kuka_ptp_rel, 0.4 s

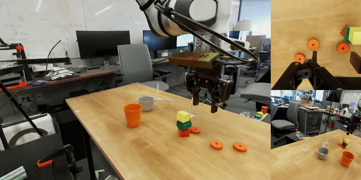R joints 6 24 -15 -114 9 138 -10, 609 -90 134, 2 0 -100, 7 100 0, 64. Camera 198 -342 337, 50 81 -30, 84 -54 -5

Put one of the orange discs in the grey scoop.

PTP_REL {A1 -2.99, A2 7.14, A3 0.92, A4 3.80, A5 1.72, A6 3.09, A7 -3.02}
